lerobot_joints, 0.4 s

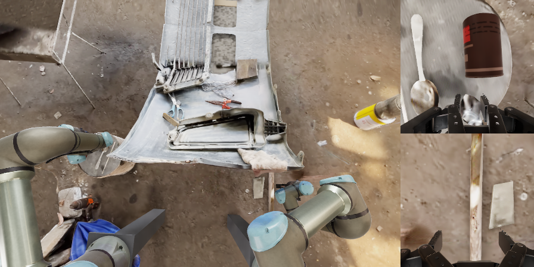R joints 23 31 69 -190 -90 -67, 275 -593 210, -1 0 -100, 0 100 0, 87. L joints 116 5 75 -174 -90 54, 483 665 395, 5 3 -100, 46 89 5, 34. Camera 286 -15 1715, 21 1 -98, 7 -100 0
{"right_j1.pos": 22.7, "right_j2.pos": 30.8, "right_j3.pos": 68.8, "right_j4.pos": -190.1, "right_j5.pos": -90.3, "right_j6.pos": -66.5, "right_grip.pos": 99, "left_j1.pos": 115.9, "left_j2.pos": 5.0, "left_j3.pos": 74.9, "left_j4.pos": -173.6, "left_j5.pos": -90.3, "left_j6.pos": 54.4, "left_grip.pos": 38}

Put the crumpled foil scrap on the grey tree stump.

{"right_j1.pos": 22.7, "right_j2.pos": 30.8, "right_j3.pos": 68.8, "right_j4.pos": -190.1, "right_j5.pos": -90.3, "right_j6.pos": -66.5, "right_grip.pos": 100, "left_j1.pos": 115.8, "left_j2.pos": 6.9, "left_j3.pos": 72.9, "left_j4.pos": -173.4, "left_j5.pos": -90.3, "left_j6.pos": 54.3, "left_grip.pos": 0}
